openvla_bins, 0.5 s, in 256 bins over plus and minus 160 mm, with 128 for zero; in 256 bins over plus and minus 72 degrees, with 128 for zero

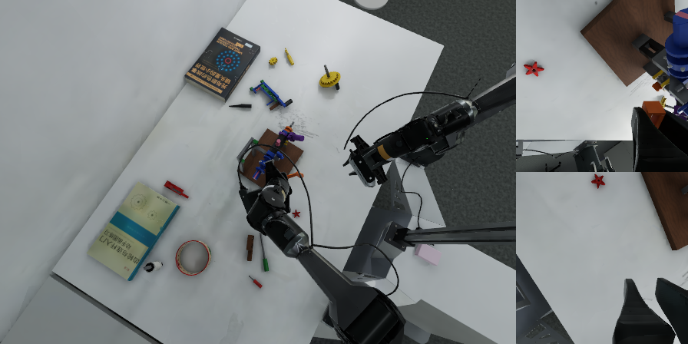R 268 -12 763, -36 30 88, -52 -85 7, 25. L 68 21 738, 25 -26 93, -34 -92 -17, 14. Camera 876, 0 -26 -97

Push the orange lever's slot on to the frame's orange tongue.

128 128 128 128 128 128 68 203 124 170 122 152 119 0
